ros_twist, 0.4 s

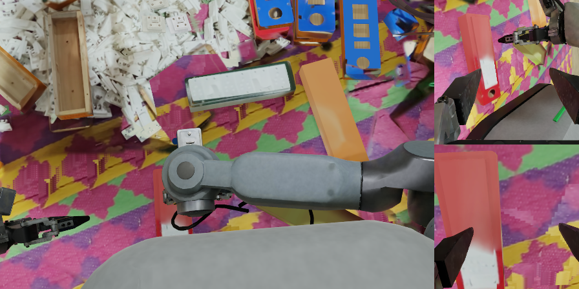R 240 42 92, 0 0 -100, 1 -100 0, 87. L 199 253 259, 21 -78 -59, -12 -62 77, 68. Camera 96 16 1201, 22 -2 -97, -9 -100 0

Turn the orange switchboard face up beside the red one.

right_twist: {linear: {x: 0.058, y: -0.100, z: 0.015}, angular: {x: 0.01, y: -0.05, z: 0.01}}
right_gripper: {position: 0.086}
left_twist: {linear: {x: 0.000, y: 0.000, z: 0.000}, angular: {x: 0.00, y: 0.00, z: 0.00}}
left_gripper: {position: 0.070}
